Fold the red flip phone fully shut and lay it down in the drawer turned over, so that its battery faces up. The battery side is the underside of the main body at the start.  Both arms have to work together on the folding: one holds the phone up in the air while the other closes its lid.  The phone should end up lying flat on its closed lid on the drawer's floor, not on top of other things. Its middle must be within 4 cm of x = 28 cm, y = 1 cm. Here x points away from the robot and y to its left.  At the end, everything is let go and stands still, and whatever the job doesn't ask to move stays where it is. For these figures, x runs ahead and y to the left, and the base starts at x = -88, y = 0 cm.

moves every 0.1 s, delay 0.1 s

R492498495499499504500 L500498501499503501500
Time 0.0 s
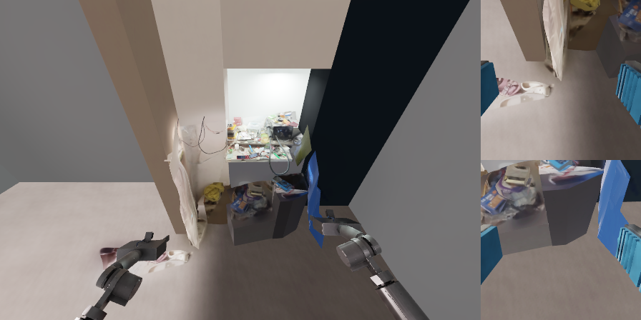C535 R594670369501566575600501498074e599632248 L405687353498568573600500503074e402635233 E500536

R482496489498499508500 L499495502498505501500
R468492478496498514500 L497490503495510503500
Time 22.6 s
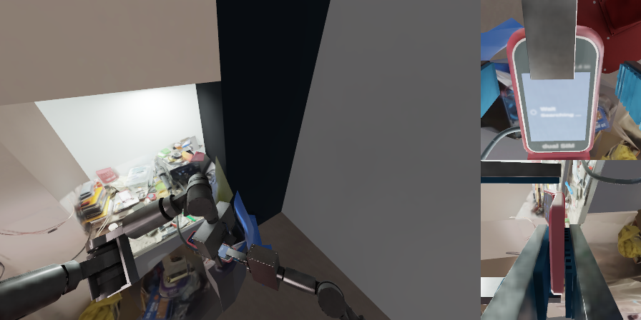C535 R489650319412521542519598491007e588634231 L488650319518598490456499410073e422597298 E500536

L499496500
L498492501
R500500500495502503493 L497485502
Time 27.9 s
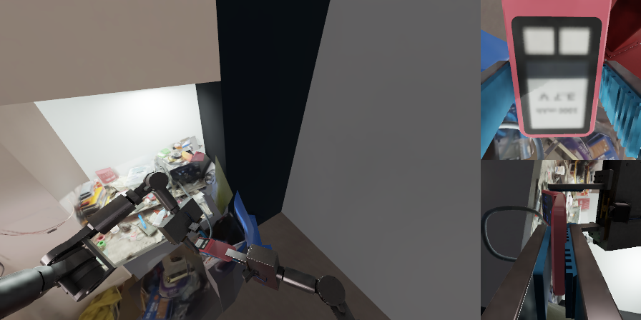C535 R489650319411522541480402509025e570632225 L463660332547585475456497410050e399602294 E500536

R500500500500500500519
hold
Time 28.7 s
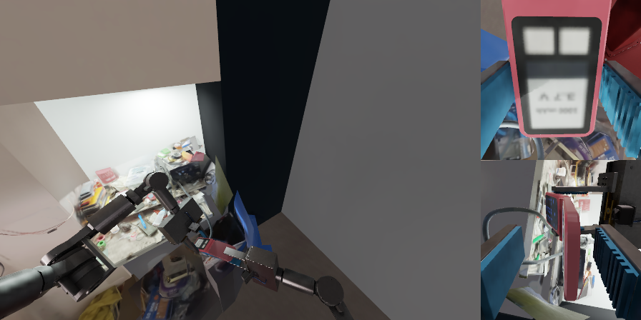C535 R488655318411521541480402509044e573633225 L463660332547585475457497410050e399602294 E500536

R500525500e525505509
R499529501
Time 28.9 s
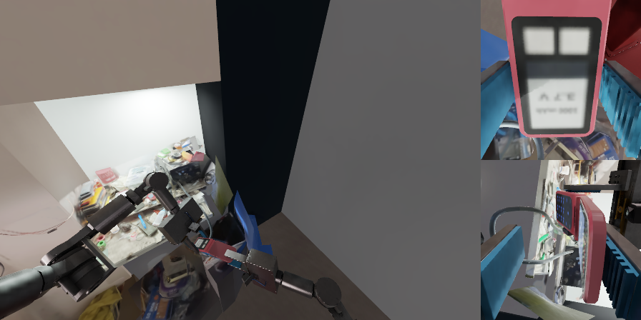C535 R489660319411522541480402509044e576633227 L463660332547585475457497410050e399602294 E500536

R493529505
R488527507
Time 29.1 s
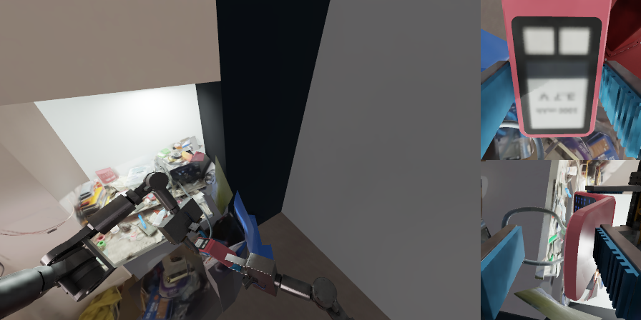C535 R487667319411522540479403509044e576633230 L463660332547585475457497410050e399602294 E500536

R483523509e498499523
R479521510e496497527
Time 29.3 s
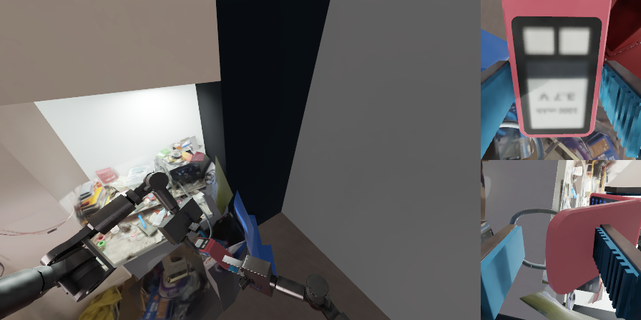C535 R484672321411522541480402509044e575633234 L463660332547585475457497410050e399602294 E500536

R478516512
R476512513
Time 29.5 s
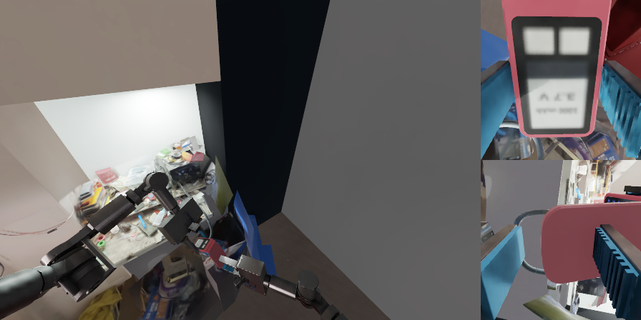C535 R479676323411522541479403509044e573632240 L463660332547585475457497410050e399602294 E500536

R477503513
R478495511
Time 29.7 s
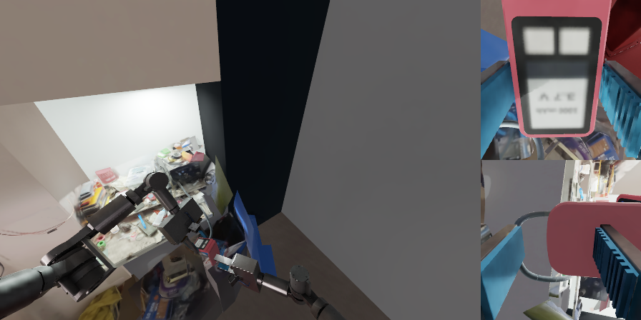C535 R474678326411523541479403509044e569630245 L463660332547585475457497410050e399602294 E500536

R482491509
R485490508e500496513
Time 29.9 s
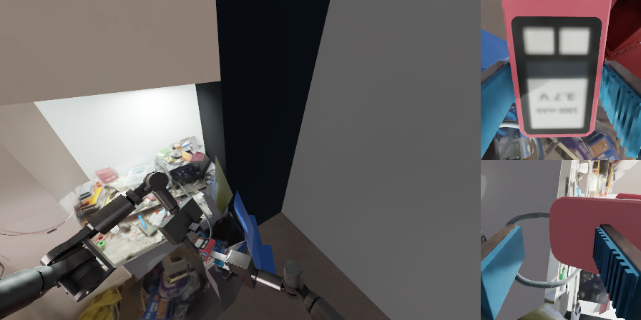C535 R471676328412522541480402509044e567629248 L463660332547585475457497410050e399602294 E500536

R489491506e504498512
R492492504
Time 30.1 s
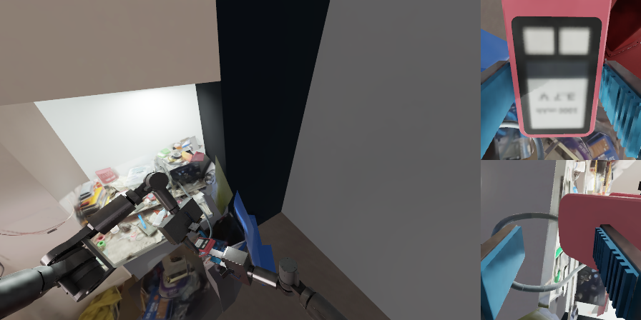C535 R467673330411522541480402509044e567628250 L463660332547585475457497410050e399602294 E500536

R495494503
R496494503
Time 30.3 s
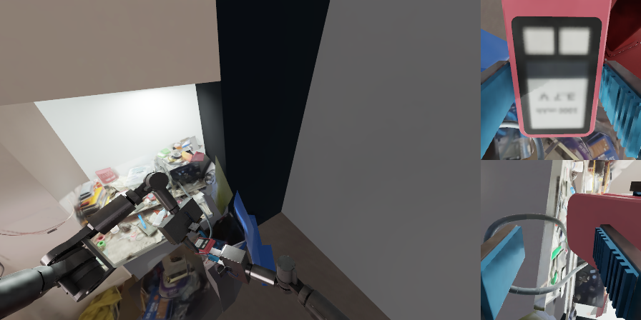C535 R467672331412522541480402509044e567628251 L463660332547585475457497410050e399602294 E500536

R496494502
R496493502e507500506
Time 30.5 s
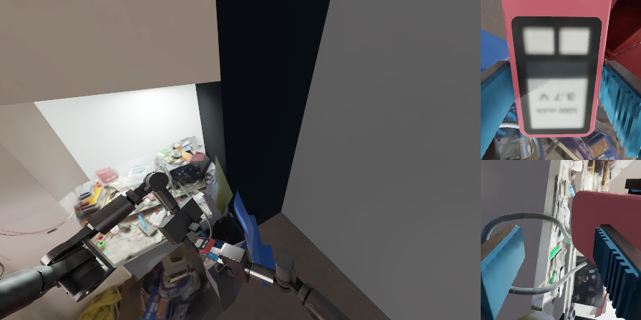C535 R466671331412522541480402509044e568628252 L463660332547585475457497410050e399602294 E500536

R498496501e507500506
hold
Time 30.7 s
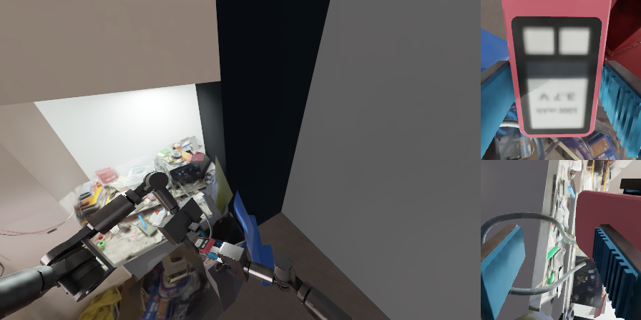C535 R466671331412523541479403509044e569628253 L463660332547585475457498410050e399602295 E500536

hold
hold
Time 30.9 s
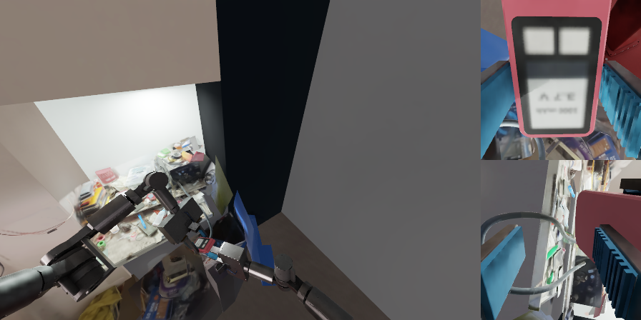C535 R466670331412522541480402509044e569628252 L463660332547585475456498410050e399602294 E500536

R511508495
R522517489
R527512486 L490500501500498502490
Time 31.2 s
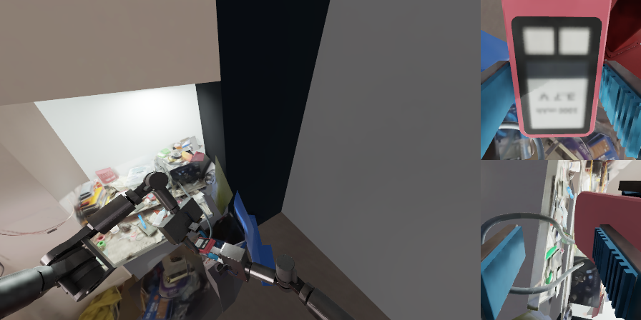C535 R469672329411522541480402508044e572629250 L463660332547585475456497410050e399602294 E500536

R532505486 L480500502501495503490
R532499485 L462501504501491506490
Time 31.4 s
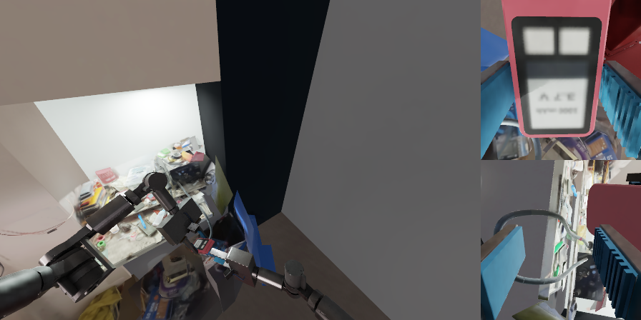C535 R476673327412521542481402509044e577631246 L459660332546586477459497409050e396603293 E500536

R532493486 L447501505500487510490
R530492486e538504485 L439501505501486511490
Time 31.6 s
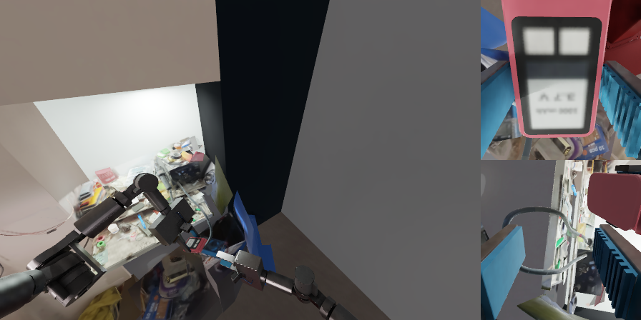C535 R483671323411521541481402509044e584633242 L448660333541589481469494405050e389603291 E500536

R529492487e536502487 L435501506501485512490
R522497491 L434501506501484512490
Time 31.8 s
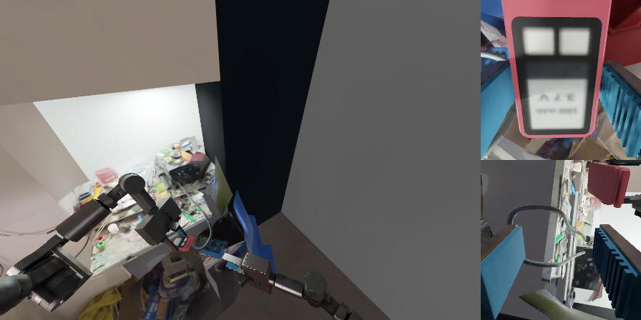C535 R489669320411521541481402509044e591633239 L434661334535592486481493402050e382603288 E500536

R514498494 L434501506501485512490
R507500497 L434503506500485512490
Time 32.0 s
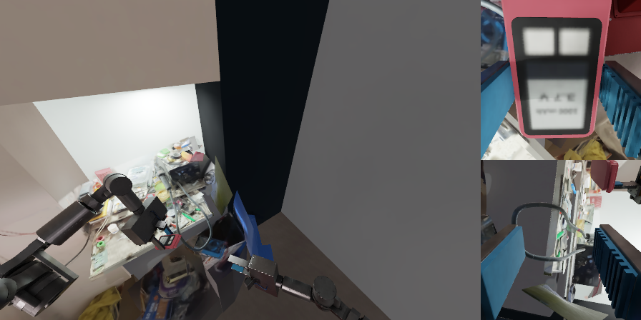C535 R492668319411521541480402509044e595634237 L417661336527596491496492400050e374601285 E500536

R502501499 L435503506501485511490
L435505505501485512490
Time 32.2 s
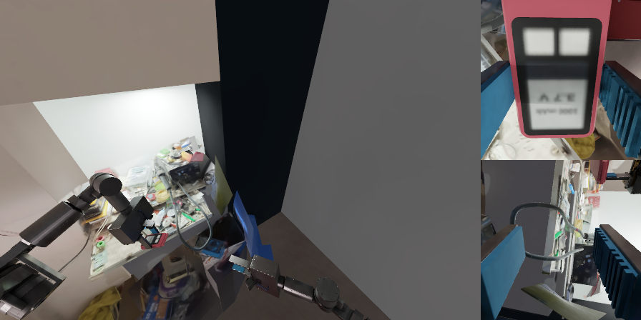C535 R492668319411521541480402509044e595634237 L403662338519598495508493401050e369600282 E500536

L435508505501484512490e485498489
L436514505501485511490e489500490
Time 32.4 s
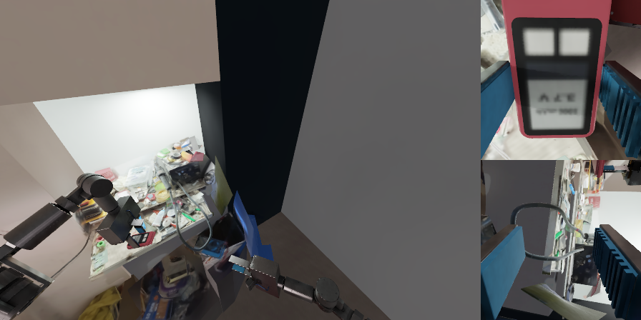C535 R492668319411521541480402509044e595634237 L389664339511599498520496402050e366600280 E500536

L438520505501485511490
L453531504500489509490
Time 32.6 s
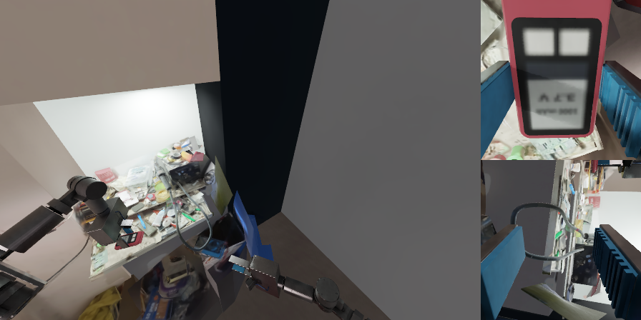C535 R492668319411521541480402509044e595634237 L376669340503600499531498405050e365600278 E500536

L468541502500493506490
L485534501501496503490
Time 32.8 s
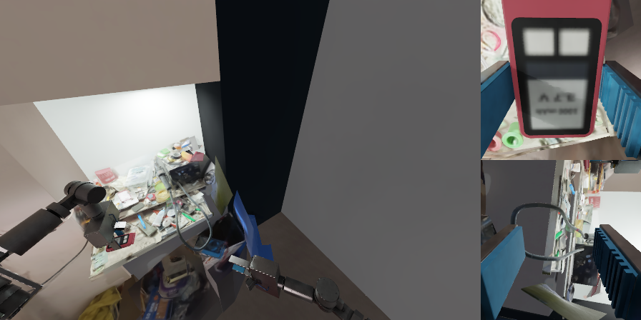C535 R492668319411521541480402509044e595634237 L371676341500600500535500406050e365601278 E500536

L497525500
L500518500
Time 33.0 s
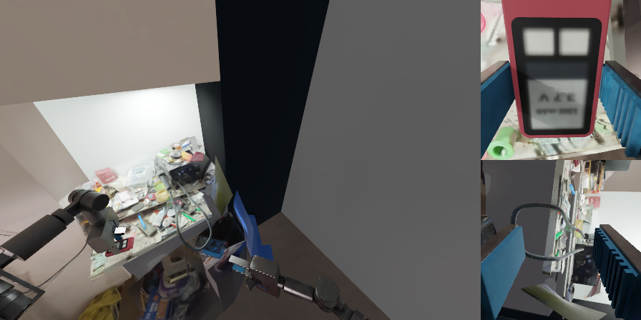C535 R492668319411521541480402509044e595634237 L370682340499600500536500407050e366603277 E500536

L500514500
L500510500
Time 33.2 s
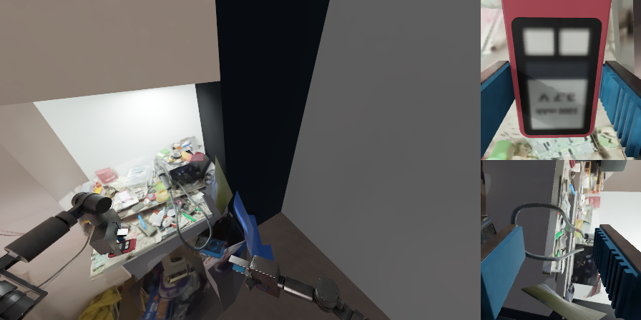C535 R492668319411521541480402509044e595634237 L370685341499600500536500407050e367604277 E500536

L500507500
L500504500
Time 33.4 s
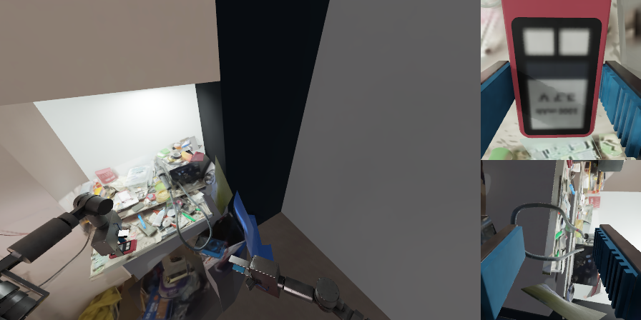C535 R492668319411521541480402509044e595634237 L370686341499600500536500407050e367604277 E500536

hold
hold
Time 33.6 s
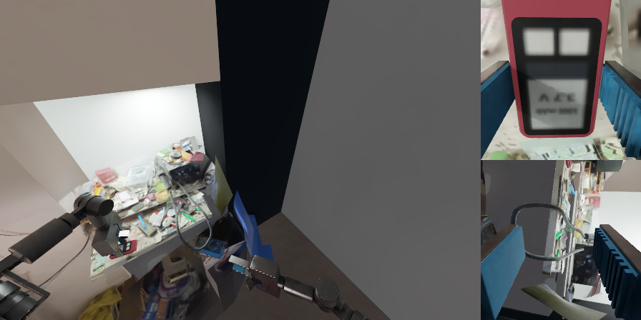C535 R492668319411521541480402509044e595634237 L370686341499600500536500407050e368604277 E500536

hold
L500501500
L500502500
L500502500
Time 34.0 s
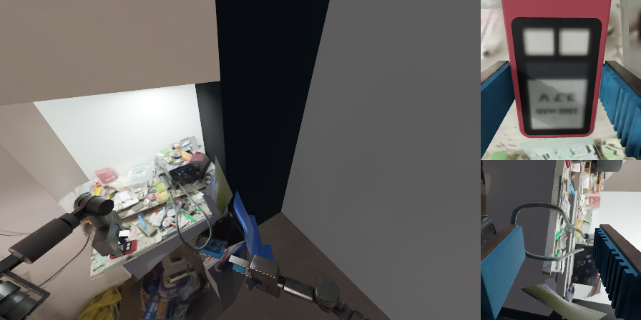C535 R492668319411521541480402509044e595634237 L370687341499600500536500407050e368604277 E500536

L500502500
L500503500
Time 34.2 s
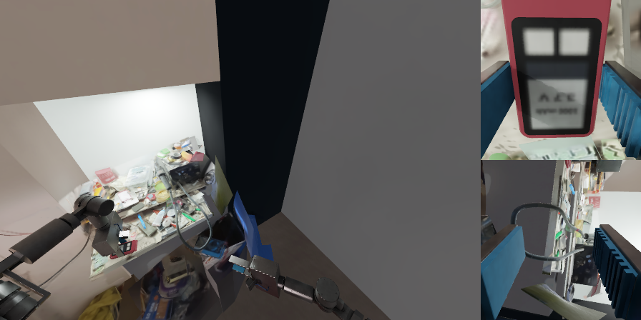C535 R492668319411521541480402509044e595634237 L370687341499600500536500407050e368604277 E500536

L500503500
L500502500
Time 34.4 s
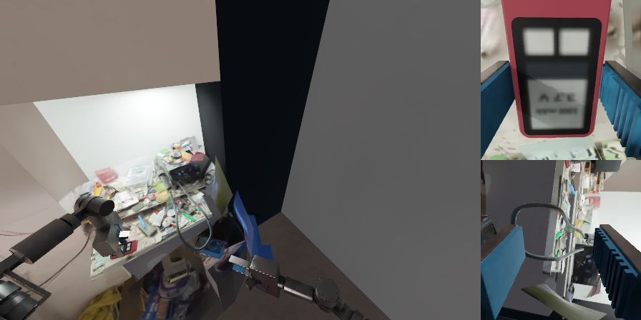C535 R492668319411521541480402509044e595634237 L370687341499600500535500406050e368604277 E500536

L500500500
hold
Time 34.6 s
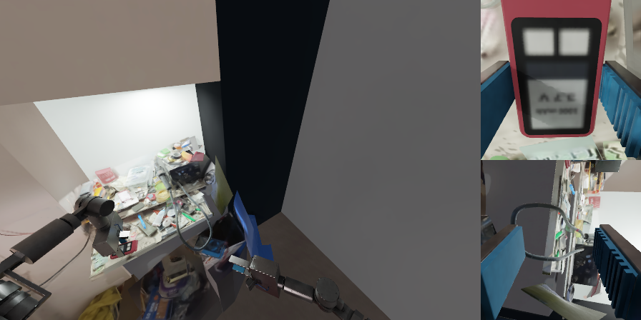C535 R492668319411521541480402509044e595634237 L370687341499600500535501406050e368604277 E500536

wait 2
L500500500500500500514
L500500500500500500507
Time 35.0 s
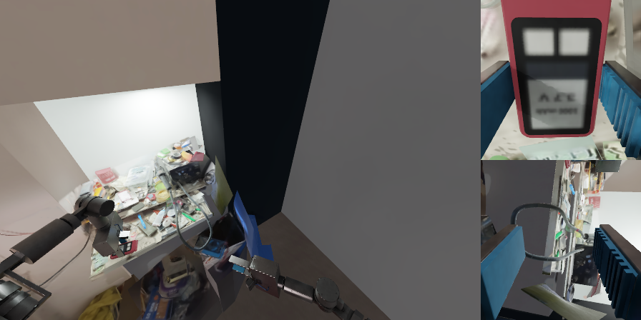C535 R492668319411521541480402509044e595634237 L370687341499600500535500407058e368604277 E500536

hold
L500499500500500500496
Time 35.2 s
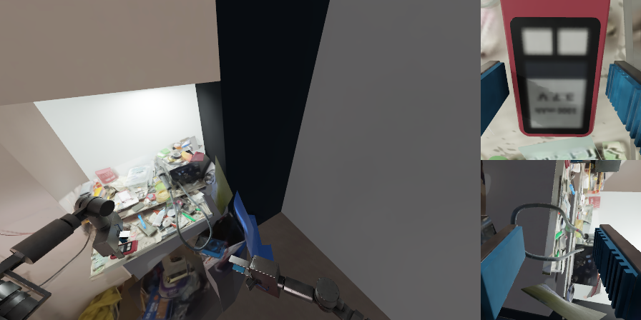C535 R492668319411521541480402509044e595634237 L370687341499600500536500407058e368604277 E500536

hold
hold
